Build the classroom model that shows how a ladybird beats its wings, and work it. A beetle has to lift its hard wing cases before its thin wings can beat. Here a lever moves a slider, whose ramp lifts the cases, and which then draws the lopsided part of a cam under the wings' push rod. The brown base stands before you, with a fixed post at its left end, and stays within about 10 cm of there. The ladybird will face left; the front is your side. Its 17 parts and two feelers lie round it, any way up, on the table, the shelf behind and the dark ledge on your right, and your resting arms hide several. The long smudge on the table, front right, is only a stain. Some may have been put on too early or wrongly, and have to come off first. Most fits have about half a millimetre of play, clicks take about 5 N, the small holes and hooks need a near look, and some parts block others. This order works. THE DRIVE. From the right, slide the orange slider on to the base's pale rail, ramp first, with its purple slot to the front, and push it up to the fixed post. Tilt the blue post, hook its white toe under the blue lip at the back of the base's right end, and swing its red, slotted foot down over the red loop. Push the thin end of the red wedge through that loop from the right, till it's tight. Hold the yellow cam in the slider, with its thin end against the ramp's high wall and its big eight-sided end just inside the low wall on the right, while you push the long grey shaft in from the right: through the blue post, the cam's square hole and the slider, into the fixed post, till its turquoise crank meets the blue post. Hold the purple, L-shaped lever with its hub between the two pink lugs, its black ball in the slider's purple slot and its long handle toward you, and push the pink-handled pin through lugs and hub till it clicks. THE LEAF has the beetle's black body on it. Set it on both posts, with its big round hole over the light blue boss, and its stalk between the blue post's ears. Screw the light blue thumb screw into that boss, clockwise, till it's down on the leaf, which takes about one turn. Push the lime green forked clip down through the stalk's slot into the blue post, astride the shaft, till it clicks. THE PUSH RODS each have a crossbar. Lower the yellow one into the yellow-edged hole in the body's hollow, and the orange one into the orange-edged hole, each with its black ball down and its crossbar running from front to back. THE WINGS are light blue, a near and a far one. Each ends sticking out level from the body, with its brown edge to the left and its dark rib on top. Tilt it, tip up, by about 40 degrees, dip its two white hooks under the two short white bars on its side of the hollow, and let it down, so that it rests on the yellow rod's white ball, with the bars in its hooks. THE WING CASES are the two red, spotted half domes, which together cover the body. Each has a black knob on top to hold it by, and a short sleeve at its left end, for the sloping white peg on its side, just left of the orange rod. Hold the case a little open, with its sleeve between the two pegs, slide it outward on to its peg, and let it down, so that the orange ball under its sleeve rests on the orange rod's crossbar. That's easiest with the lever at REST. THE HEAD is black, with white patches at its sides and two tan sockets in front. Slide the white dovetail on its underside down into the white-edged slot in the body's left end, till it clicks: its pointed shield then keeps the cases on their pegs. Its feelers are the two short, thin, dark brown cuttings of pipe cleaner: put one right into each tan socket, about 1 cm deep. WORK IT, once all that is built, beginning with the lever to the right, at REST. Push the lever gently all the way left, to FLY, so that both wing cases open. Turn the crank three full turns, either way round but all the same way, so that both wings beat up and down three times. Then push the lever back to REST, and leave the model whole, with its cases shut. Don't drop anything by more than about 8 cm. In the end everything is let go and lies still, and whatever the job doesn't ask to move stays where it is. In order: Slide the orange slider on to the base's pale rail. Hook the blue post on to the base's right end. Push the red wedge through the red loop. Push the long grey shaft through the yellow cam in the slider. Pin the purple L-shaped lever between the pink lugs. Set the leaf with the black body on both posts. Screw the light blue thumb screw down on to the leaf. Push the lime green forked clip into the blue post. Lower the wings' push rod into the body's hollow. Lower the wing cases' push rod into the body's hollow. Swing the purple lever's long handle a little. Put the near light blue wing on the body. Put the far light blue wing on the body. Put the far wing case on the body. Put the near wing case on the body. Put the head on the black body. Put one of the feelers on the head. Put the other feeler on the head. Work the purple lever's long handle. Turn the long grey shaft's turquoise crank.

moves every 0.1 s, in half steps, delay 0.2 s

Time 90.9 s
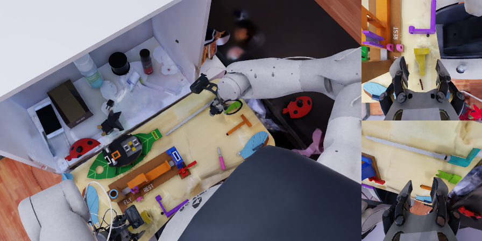C573 R530770345483599496566514574047e601661329 L462778244551577537559500419071e434656251

R509498504499516502500e519508489
R508500503500510500500e513508492
R502502497
hold
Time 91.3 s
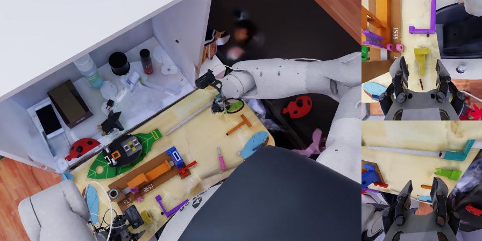C573 R532770347482598498574515565047e604662327 L462778244551577537559500419071e434656251

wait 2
R509500504499516502500
R517498511498532503500
R525496517496538502500
R522496517497536501500
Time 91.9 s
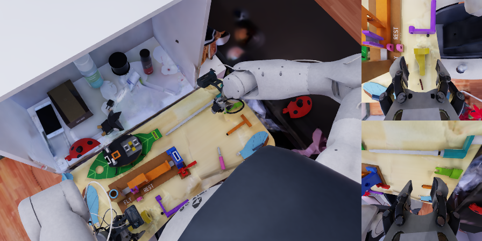C573 R533770347481598499579516559047e606662326 L462778244551577537559500419071e434656251

R519498518497536501500
R519498515494536501500
R521500519496536499500
R522500524497538498500
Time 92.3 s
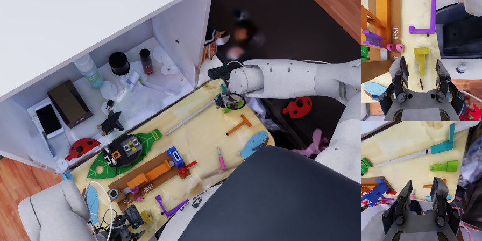C573 R537769350480598502592518535047e610662324 L462778244551577537559500419071e434656251

R520500523494538498500
R519502522494536498500
R519502525494536498500
R518502524494538498500
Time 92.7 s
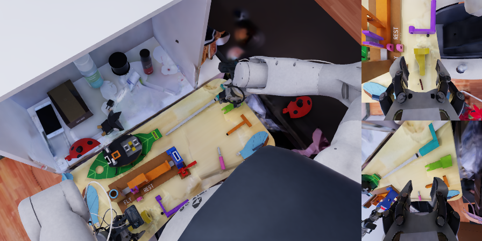C573 R541769354481598503598519508047e611663323 L462778244551577537559500419071e434656251

R517504526492538497500
R515504524491536496500
R509506526491534496500
R508506524491534499500
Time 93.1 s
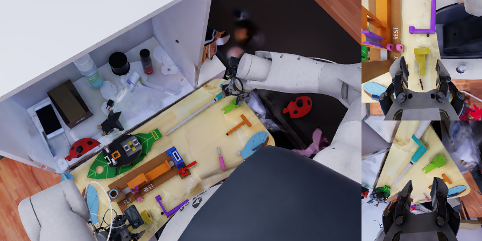C573 R544769359483599502597517480047e611664323 L462778244551577537559500419071e434656251

R506506523489536498500
R508508524488536497500
R499508526487534498500
R501510524485534497500
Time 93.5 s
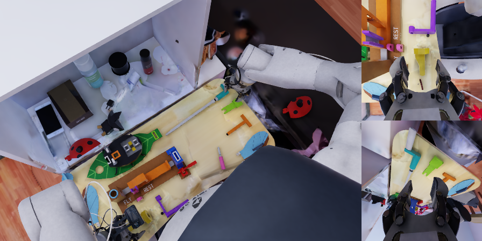C573 R546770363485599498588512455047e609666324 L462778244551577537559500419071e434656251

R498510525485534497500
R495512526484534499500
R490514529484532499500
R492514530487528498500
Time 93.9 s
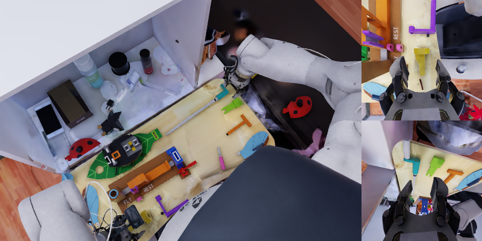C573 R545772367485598490574505433047e603669326 L462778244551577537559500419071e434656251

R495510526491518499500
R498514513497508498500
R498516503
R496518499e477494509
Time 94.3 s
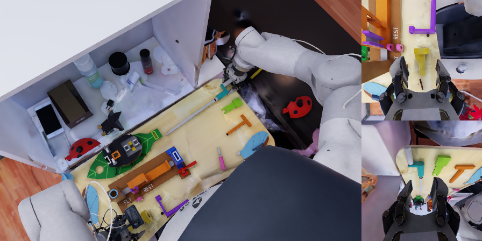C573 R544774371483597484562498422047e594669329 L462778244551577537559500419071e434656251

R496518499498502499500e477492509
R501514503
R496512502
R496514499
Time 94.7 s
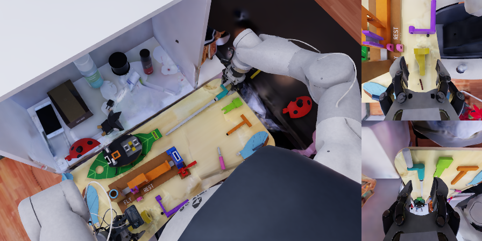C573 R543778371483597484561497421047e590669330 L462778244551577537559500419071e434656251

R496510499
R499504502e491494503
Re494492506
hold
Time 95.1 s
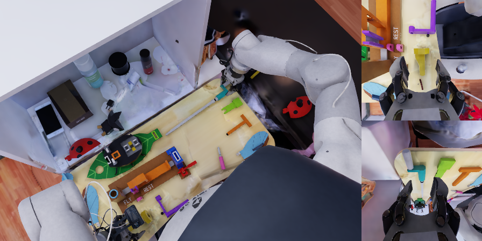C573 R542779371483597484561497421047e589670330 L462778244551577537559500419071e434656251

hold
R496498499
R498500499
hold
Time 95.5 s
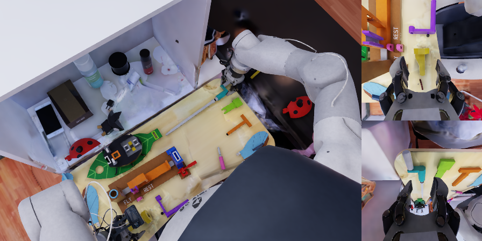C573 R543779371483597484561497421047e588669331 L462778244551577537559500419071e434656251

hold
hold
L508512506
L517522511
L516518508
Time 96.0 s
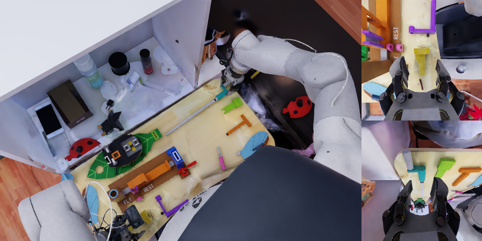C573 R543779371483597484561497421047e588669331 L462778244551577537559500419071e435656251

L514516507
L512516508
L513516509
L510514507
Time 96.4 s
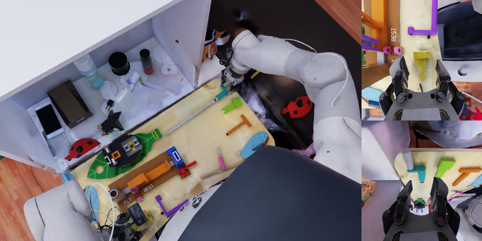C573 R542779371483597484561497421047e588669331 L464782246551578537559500419071e436659251

L508510506
L509510504
L509510504
L509510504
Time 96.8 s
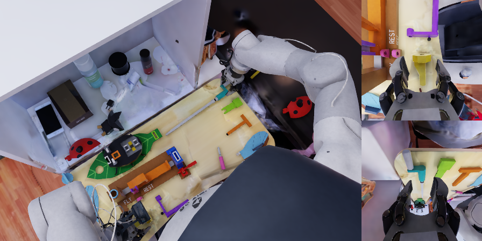C573 R542779371483597484561497421047e588669331 L466784247551577537559500419071e437661251

L505506503
L503504502
L502502501501500498460
L502500501501500498460
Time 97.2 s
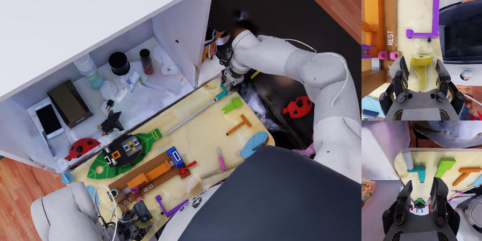C573 R542779371483597484561497421047e588669331 L467785248551577537559500419071e438662251

L501500498500500500460
L501500498500500500460
L500500500500500500460
L500500500500500500460
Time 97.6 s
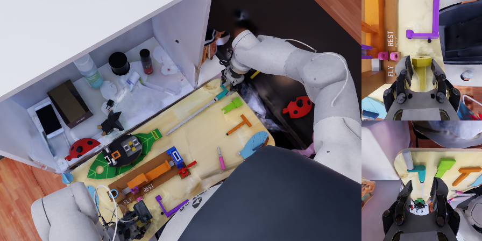C573 R542779371483597484561497421047e588669331 L468786248552577538558500419047e438662251

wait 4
L500486500
L500472500
L499458502499496502490
L498452503497490505490
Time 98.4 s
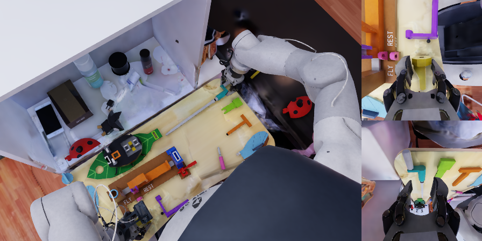C573 R542779371483597484561497421047e588669331 L468784247551577537559500419047e437661251

L499456504493482507490
L502462504490476508490
L503478502495484504490
L503490502
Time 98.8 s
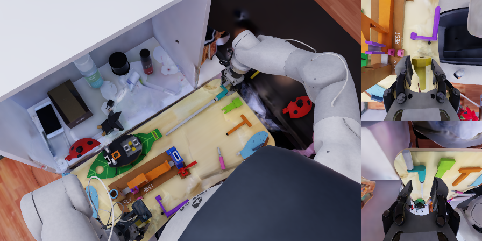C573 R542779371483597484561497421047e588669331 L467776248544581539566499425047e437653254

hold
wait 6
R497516498
R495530497501500503500
R497526493
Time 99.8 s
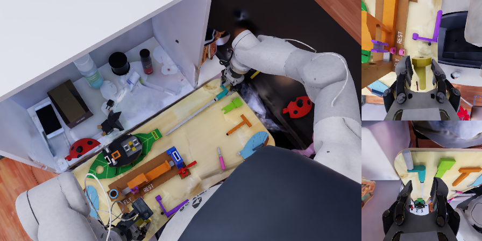C573 R542780372483597484561498421047e588669331 L467774248542582540570499428047e436650254

R501522496
R497522498
R496522495
R499518494e479502503
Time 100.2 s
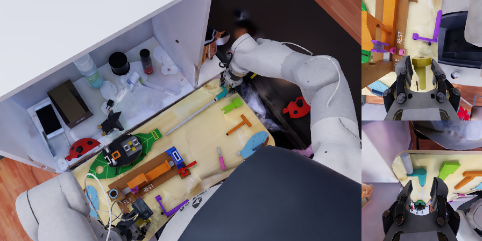C573 R541784371482597484561499420047e585672330 L467774248542582540570499428047e436650254

R499514497e481498504
R502514501
R499514502
R498516496
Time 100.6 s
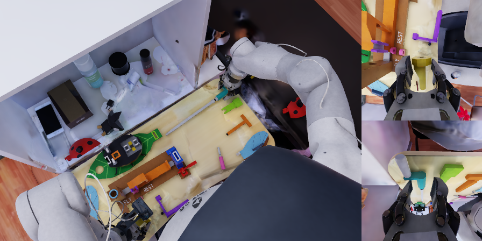C573 R541788370482597484561498421047e582673330 L467774248542582540570499428047e436650254

R498510496
R498504499
R500502500500500500460
R498502499500500500460
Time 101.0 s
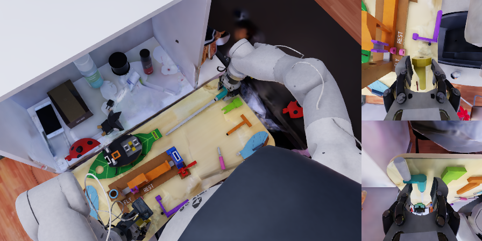C573 R541790370482597484561498421047e580674330 L467774248542582540570499428047e436650254

R498502499500500500465
R498500499500500500478
R500500500500500500478
R500500500500500500478
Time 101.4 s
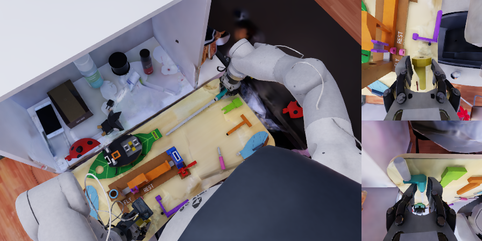C573 R541790370482597484561498420023e580674330 L467774248542582540570499428047e436649254

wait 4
R500484500 L509492523500502500490
R500466500 L516482544499504502490
R500456500495500497490 L524474562499506502490
R501458498490502493490 L527470564499508502490
R501460498488502492490 L527468564499508502490
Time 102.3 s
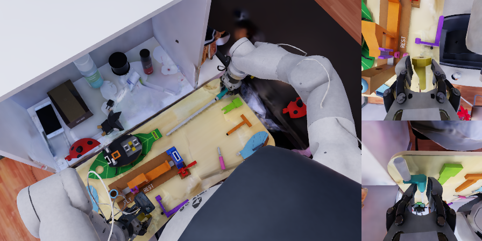C573 R541786369483597483561497421023e582672331 L469772253541582539569499428047e439646256

R511468495485502490490 L526468566498508503490e515446510
R514474493482502488490e435470514 L526468566498508503490e508448503
R526480493481500485490 L528464569500506500490
R530484506491498484490 L518476548
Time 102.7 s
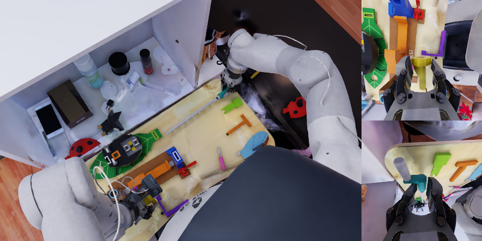C573 R542779367487595472559485420023e579668332 L474766265541584534565499424047e444636260

R550486500494498484490 L517478550501506503490
R556484477489502488490 L521476555498508503490e502468497
R561484466487502487490 L527468571501510503490e499466494
R540488476489502491490 L516476552
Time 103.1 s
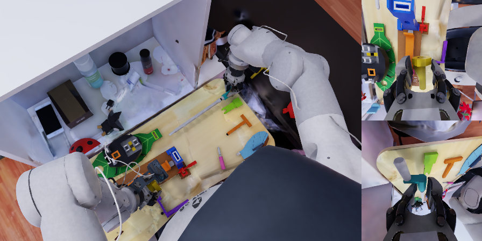C573 R547776365495593464557473422023e568663334 L478762275542585531562498422047e447629261

R539492471497502498490 L517486550501506503490
R548494460504502501490 L522496553497510505490
R561492449505506503490 L528494569498512503490e503502502
R533492465 L517496547499508502490e484506494
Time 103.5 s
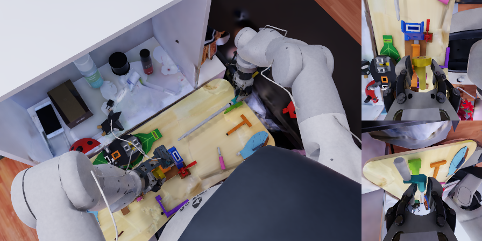C573 R556775359498592460555468423023e569657335 L481758285541586528559499419047e447625260

R523494465509504511490e533452501 L509518526502504501490
R519498465520502516490e550444497 L506540506
R532496456515504510490 L506540502e484542499
R510496463518504517490 L500522500e477526492
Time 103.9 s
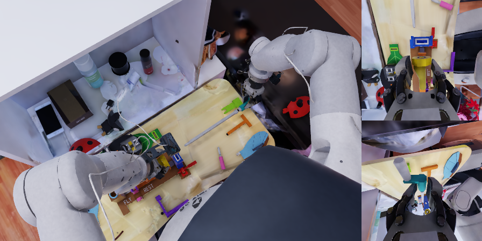C573 R563775352492594468555477419023e579647336 L484759294541587526554499416047e447627261

R495496472524504521490 L502506501
R497496476516504513490
R491496482506502506490
R485498490
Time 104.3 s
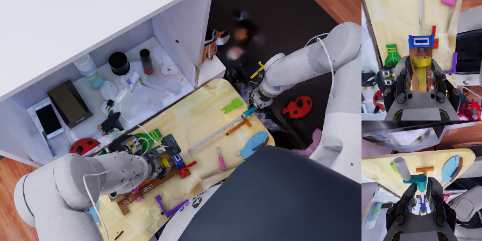C573 R565775346481597482554495416023e590640334 L484763294541588526554499416047e445631260

R486500488 Le483506493
R485498490502500504490 Le479508491
R486498493e512500496
R488498489503500502490
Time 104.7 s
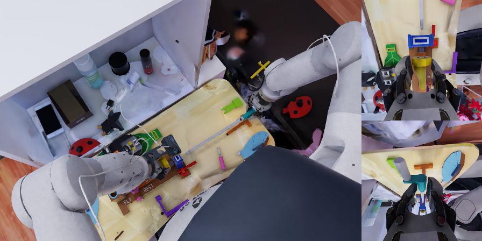C573 R563775343479597485554498416023e592639333 L484763294541588525554499416047e444632260

R488498492
R490498493
R496500499
hold
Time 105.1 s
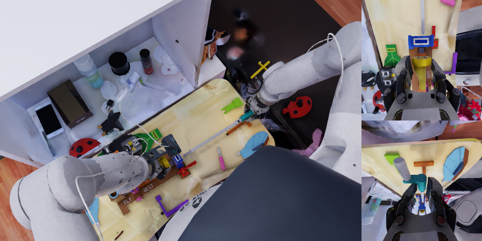C573 R561775342478597486554500416023e593639333 L485763294541588526554499416047e443632259

hold
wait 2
R496498499497502501490 L500516500497502501490
R493498496497504501490 L498530499
R495498497 L499528497
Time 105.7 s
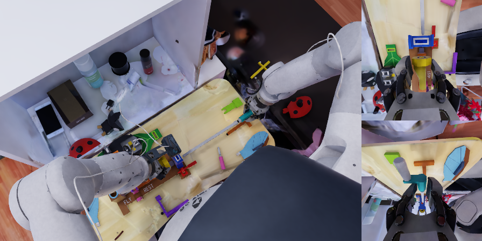C573 R561775342478597486554500416023e593639333 L484764294541588525554499416047e442633259

L497524493
L499520494
L497520493
L498518496e488520492
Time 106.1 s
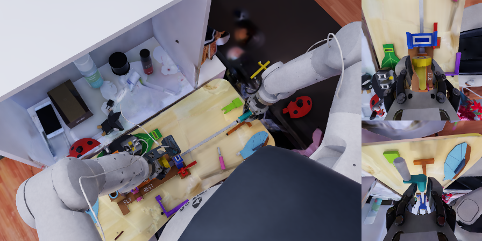C573 R560774341478596486553500415023e593639333 L484769294541588525554499416047e443637259

L499516497e488518492
L503510499
L503510499
L501512498
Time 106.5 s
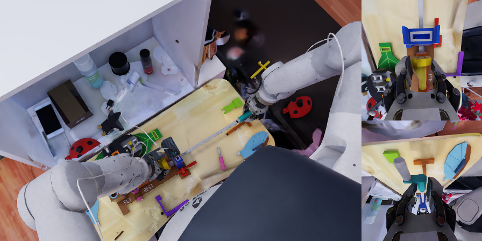C573 R560774341478596486553500415023e593639333 L484772293541588524553499415047e441641258

L501510498
L502506497
hold
hold
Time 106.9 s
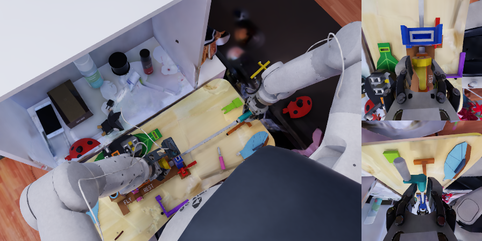C573 R560774341478596486553500415023e593639333 L484774294541588525554499416047e441643258

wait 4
R493500496 L500498500
R487500491
R481500489
R479500488
R474500485
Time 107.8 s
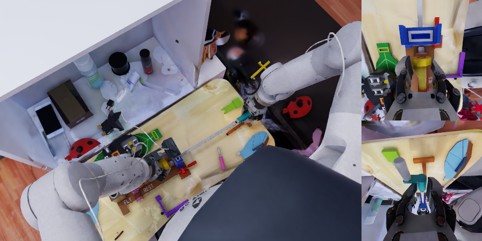C573 R558774340478596486552500415023e593639333 L484774293541588524553498415047e442643258

R473500482
R475500483
R485502490
R487502491 Le490504493
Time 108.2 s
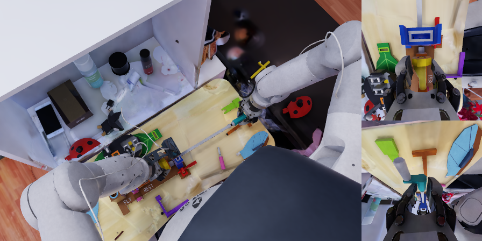C573 R554774338478596486552500415023e591639334 L484774293541588524553498415047e441643258

R488500492 Le488504492
R485500490
R486500493
R487500491
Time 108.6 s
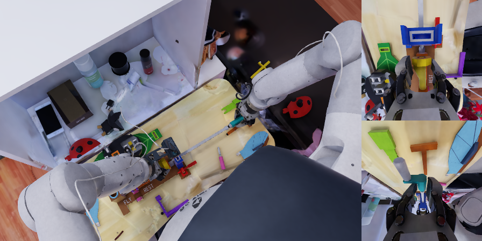C573 R551774336478596486552500415023e590639334 L484773294541588524553499415047e440643258

R487500491
R492502494
R497502498
hold
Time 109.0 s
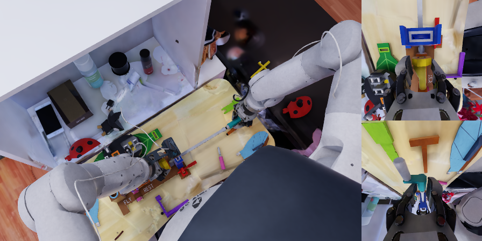C573 R549774334478596486553500415023e589639334 L484774293541588524553498415047e440643258

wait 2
R496500499
R492500497 L498500499
R484500492
R480500484 L500500500
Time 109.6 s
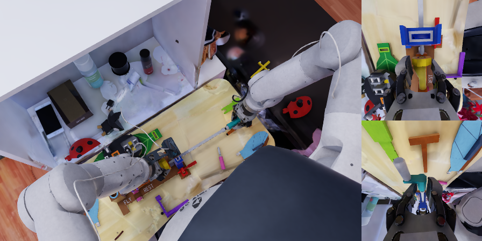C573 R548774334478596486553500415023e588639334 L484774293541588524553498415047e440643258

R476500482
R481500485
R483500489
R490500493
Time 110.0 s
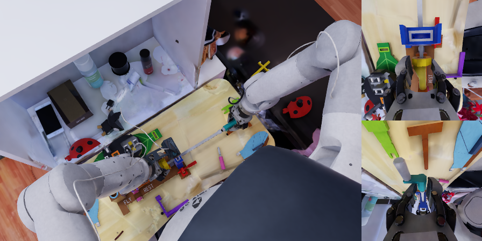C573 R545774332478596486553500415023e587639335 L484774293541588524553498415047e440643257

R491500492
R491500492
R488500489
R487500491
